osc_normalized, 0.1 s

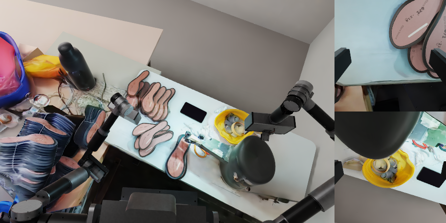R 391 -395 426, 1 0 -100, 4 100 0, 82. L 510 181 170, 6 -6 -100, -43 -90 2, 64. Camera 67 -25 1356, 39 1 -92, 6 -100 2

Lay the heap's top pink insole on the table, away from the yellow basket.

[0.006, -0.011, 0.005, 0.000, 0.000, 0.000, -1.00, 0.031, -0.169, -0.007, 0.000, -0.020, -0.089, -0.56]
